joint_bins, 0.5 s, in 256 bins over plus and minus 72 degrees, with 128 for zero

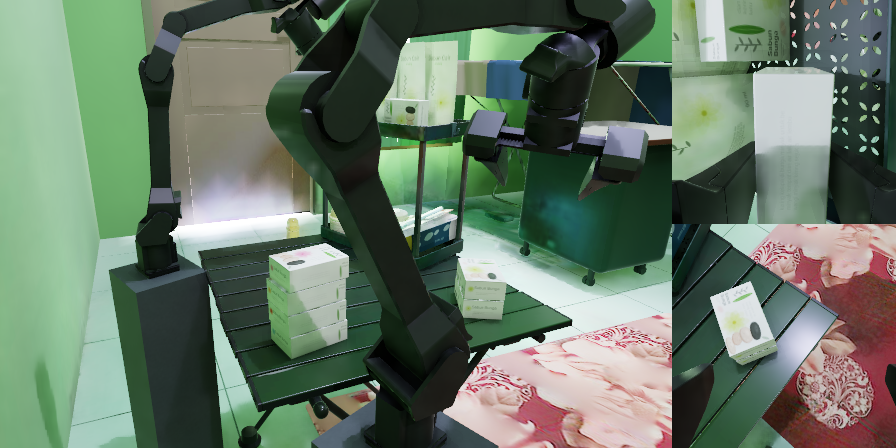R joints -14 63 71 -68 -22 -25, 257 -309 237, 54 25 -80, 31 -95 -8, 86. L joints -25 94 112 -67 -9 75, 384 166 327, 66 -13 -74, -74 6 -67, 31. Camera -328 -551 373, 65 69 -31, 73 -69 0

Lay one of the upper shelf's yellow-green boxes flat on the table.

128 128 128 128 128 128 254 128 128 128 128 128 128 76
